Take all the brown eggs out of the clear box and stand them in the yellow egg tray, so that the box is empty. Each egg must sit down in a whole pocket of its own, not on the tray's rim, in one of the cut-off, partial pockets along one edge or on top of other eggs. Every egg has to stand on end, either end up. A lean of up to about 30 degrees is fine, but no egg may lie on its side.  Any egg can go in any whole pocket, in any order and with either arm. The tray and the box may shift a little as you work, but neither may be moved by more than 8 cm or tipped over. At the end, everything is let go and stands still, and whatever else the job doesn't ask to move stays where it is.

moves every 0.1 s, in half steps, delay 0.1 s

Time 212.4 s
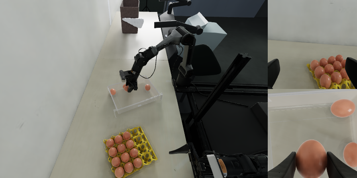C548 R491657388466593487468502595042 L533627270401512496496495600099

R512496442494484510490
R512496440494486512490
R514494434492484514490
R517494418492480516490
R510494442494486512490
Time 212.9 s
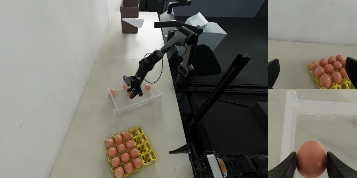C548 R495656373460589478455502589042 L533627270401512496496495600099

R510494442492486512490
R514494434490484516490
R519494418490480518490
R512494440492486514490
R510494440492488514490
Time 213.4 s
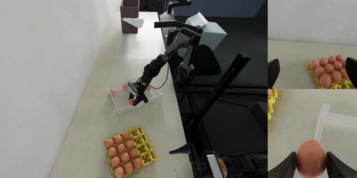C548 R498655359454583467444502583042 L533627270401512496496495600099

R512496434490486514490
R517498420488484518490
R512502442492488512490
R512506442492488512490
R514508434490488512490
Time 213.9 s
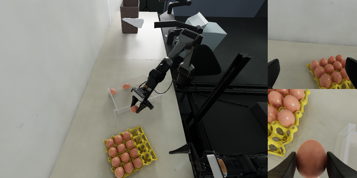C548 R501653346449575457436501577042 L533627270401512496496495600099

R517510420488484516490
R512510442492490512490
R512510442490490512490
R514510436488488514490
R517508422484488516490
